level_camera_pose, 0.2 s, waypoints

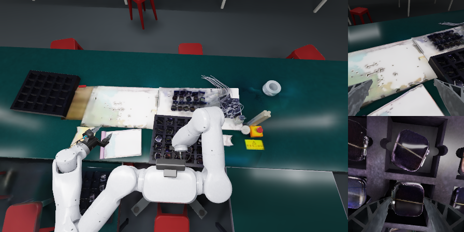R 56 1174 157, -1 100 0, -100 -1 -4, 42. L -396 915 224, 35 59 73, 91 -3 -41, 83. Camera 1231, 1 94 33, 100 -1 0
R514794289499600500400499496042 L401729306535559573591497459083

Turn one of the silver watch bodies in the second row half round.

R514794290500600500400500496054
